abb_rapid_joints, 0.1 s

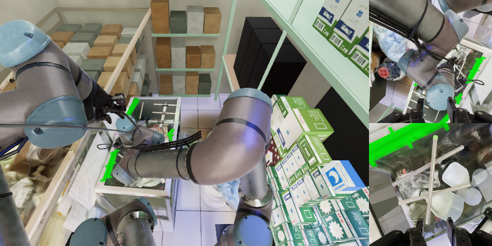R joints -25 -111 -109 -50 90 185, 358 183 56, 0 0 -100, 87 -49 0, 37. L joints -61 -47 -99 -108 73 11, 279 172 483, 37 -13 -92, -24 94 -24, 36. Camera -110 -31 894, 66 -2 -75, -2 -100 1
T_ROB_R: MoveAbsJ [-25.1,-110.7,-109.0,-49.7,89.6,184.9], vmax, fine, tool0;
T_ROB_R: g_MoveTo 36.6;
T_ROB_L: MoveAbsJ [-61.3,-46.8,-99.4,-108.2,72.9,10.6], vmax, fine, tool0;
T_ROB_L: g_MoveTo 36.4;

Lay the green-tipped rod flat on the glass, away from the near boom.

T_ROB_R: MoveAbsJ [-24.3,-112.5,-106.7,-50.2,89.6,191.0], vmax, fine, tool0;
T_ROB_R: g_MoveTo 36.4;
T_ROB_L: g_MoveTo 36.1;
